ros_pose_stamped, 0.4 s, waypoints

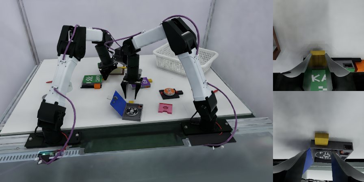R 213 -11 42, -17 5 -98, -25 -97 -1, 45. L 438 111 24, -1 -28 -96, -100 4 0, 24. Camera -575 52 607, 82 -9 -56, -11 -99 0
right_pose: {position: {x: 0.2134, y: -0.0106, z: 0.0415}, orientation: {x: -0.988, y: 0.126, z: 0.088, w: 0.015}}
right_gripper: {position: 0.0449}
left_pose: {position: {x: 0.4380, y: 0.1109, z: 0.0236}, orientation: {x: 0.685, y: -0.715, z: 0.098, w: 0.102}}
left_gripper: {position: 0.0236}

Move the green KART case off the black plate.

right_pose: {position: {x: 0.2135, y: -0.0107, z: 0.0414}, orientation: {x: -0.988, y: 0.125, z: 0.087, w: 0.016}}
right_gripper: {position: 0.0463}
left_pose: {position: {x: 0.4441, y: 0.1007, z: 0.0242}, orientation: {x: 0.648, y: -0.749, z: 0.089, w: 0.106}}
left_gripper: {position: 0.0004}
